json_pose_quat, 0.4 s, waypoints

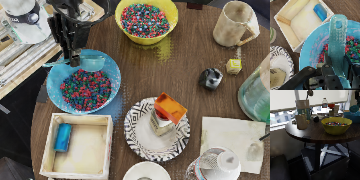R 446 -95 132, 43 -49 -76, -88 -4 -47, 21. Camera 742 -225 567, -29 34 -89, 76 65 0
{"arm": {"position": [0.446, -0.095, 0.132], "rotation": [0.006, 0.632, -0.694, 0.345], "gripper": 0.021}}

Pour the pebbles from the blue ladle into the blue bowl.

{"arm": {"position": [0.435, -0.109, 0.138], "rotation": [0.018, 0.632, -0.676, 0.379], "gripper": 0.000}}
